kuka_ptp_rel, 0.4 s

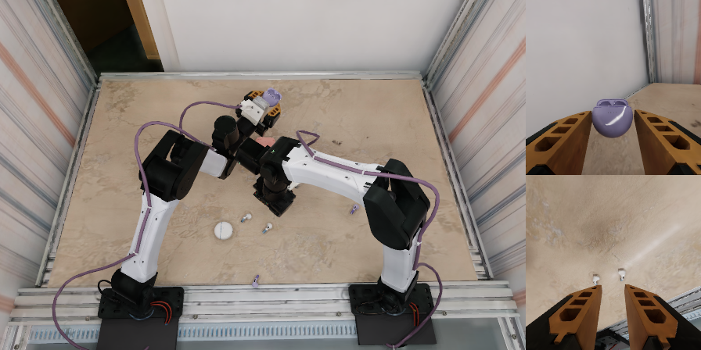R joints 52 109 84 -62 0 96, 224 -17 86, 3 4 -100, -71 -71 -5, 27. L joints -28 138 74 72 11 9, 526 -14 144, 76 -63 14, -60 -77 -21, 49. Camera -177 17 950, 49 -1 -87, -2 -100 1

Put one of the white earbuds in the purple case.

R: PTP_REL {A1 0.49, A2 0.77, A3 -1.13, A4 1.39, A5 -0.11, A6 0.74}
R: GRIP(27.0)
L: PTP_REL {A1 -0.03, A2 0.06, A3 0.15, A4 -0.30, A5 0.01, A6 -0.10}
L: GRIP(6.5)
